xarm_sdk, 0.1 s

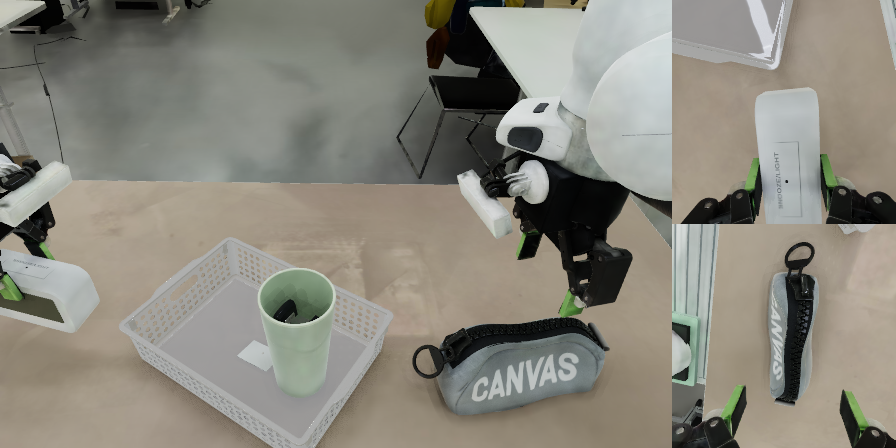R 319 -230 173, 0 0 -100, 98 21 0, 82. L 349 369 148, -5 -17 -99, -96 28 0, 48. Camera -62 14 569, 77 -1 -63, -1 -100 2
right.set_servo_cartesian([318.8, -229.6, 173.2, -179.8, 0.1, 102.2])
right.set_gripper_position(849)
left.set_servo_cartesian([348.7, 368.9, 148.4, 180.0, -9.9, -106.0])
left.set_gripper_position(494)

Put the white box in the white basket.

right.set_servo_cartesian([318.8, -229.5, 173.2, -179.9, 0.1, 102.2])
right.set_gripper_position(850)
left.set_servo_cartesian([349.1, 357.4, 180.0, 179.9, -9.9, -104.1])
left.set_gripper_position(78)
